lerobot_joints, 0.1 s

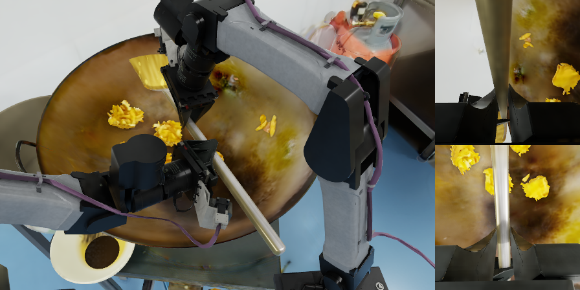R joints 39 113 114 -71 -4 16, 310 -29 955, 23 28 -93, 43 -89 -16, 20. L joints -66 88 40 34 -6 89, 235 -79 950, 49 -84 -24, -11 21 -97, 12. Camera -142 -40 1418, 63 -8 -77, -8 -100 4
{"right_j1.pos": 39.3, "right_j2.pos": 112.5, "right_j3.pos": 114.4, "right_j4.pos": -71.2, "right_j5.pos": -4.1, "right_j6.pos": 15.8, "right_grip.pos": 23, "left_j1.pos": -65.5, "left_j2.pos": 87.9, "left_j3.pos": 40.2, "left_j4.pos": 34.0, "left_j5.pos": -5.7, "left_j6.pos": 89.4, "left_grip.pos": 14}

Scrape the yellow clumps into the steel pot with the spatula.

{"right_j1.pos": 39.5, "right_j2.pos": 112.5, "right_j3.pos": 114.2, "right_j4.pos": -71.1, "right_j5.pos": -5.4, "right_j6.pos": 15.9, "right_grip.pos": 58, "left_j1.pos": -65.4, "left_j2.pos": 87.9, "left_j3.pos": 40.4, "left_j4.pos": 34.3, "left_j5.pos": -5.6, "left_j6.pos": 89.3, "left_grip.pos": 0}
